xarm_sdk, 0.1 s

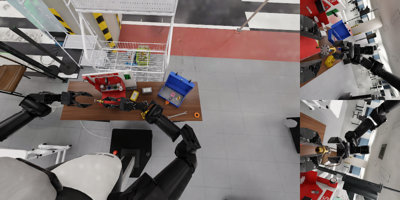R 378 50 259, 9 100 -1, 96 -9 27, 16. L 386 132 258, -4 -99 -16, -96 9 -28, 47. Camera 240 -253 854, 26 0 -97, 2 -100 0
right.set_servo_cartesian([377.9, 49.8, 259.4, 91.3, -74.1, 173.5])
right.set_gripper_position(139)
left.set_servo_cartesian([385.9, 131.8, 257.9, -120.6, -71.1, -153.1])
left.set_gripper_position(405)

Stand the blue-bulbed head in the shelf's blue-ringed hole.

right.set_servo_cartesian([378.0, 49.8, 259.3, 90.9, -74.1, 173.9])
right.set_gripper_position(0)
left.set_servo_cartesian([385.0, 122.2, 257.1, -119.2, -71.3, -154.4])
left.set_gripper_position(407)
